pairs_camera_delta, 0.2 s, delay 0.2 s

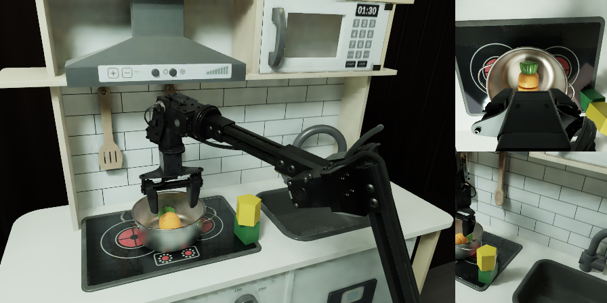R -89 82 551, -3 92 39, 94 -10 33, 50. Camera 358, 4 -93 -38

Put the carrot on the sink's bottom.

position x=-4 y=+0 z=-2 rotation rx=+0.2 ry=-0.3 rz=+0.7
